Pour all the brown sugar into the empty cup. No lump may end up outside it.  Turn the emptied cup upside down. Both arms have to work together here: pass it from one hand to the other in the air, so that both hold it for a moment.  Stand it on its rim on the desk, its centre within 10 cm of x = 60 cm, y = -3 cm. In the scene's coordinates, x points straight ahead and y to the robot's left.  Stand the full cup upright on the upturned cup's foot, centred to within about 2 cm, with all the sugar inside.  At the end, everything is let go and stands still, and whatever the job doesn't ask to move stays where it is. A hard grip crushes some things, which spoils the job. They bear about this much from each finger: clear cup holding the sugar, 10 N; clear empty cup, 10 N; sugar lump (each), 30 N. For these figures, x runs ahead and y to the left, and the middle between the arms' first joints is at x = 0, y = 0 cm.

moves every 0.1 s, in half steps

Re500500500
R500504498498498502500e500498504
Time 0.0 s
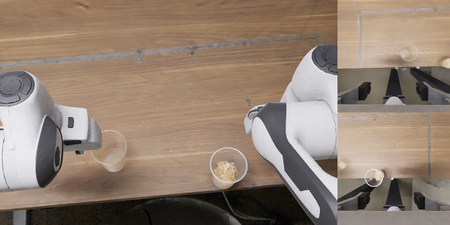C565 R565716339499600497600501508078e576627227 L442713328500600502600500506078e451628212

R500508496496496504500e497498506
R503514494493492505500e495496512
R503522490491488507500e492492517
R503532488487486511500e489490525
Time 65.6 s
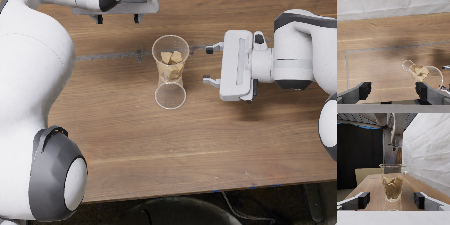C565 R524738399402517513514500599077e583641311 L471706408501600499600499501076e447636292

done
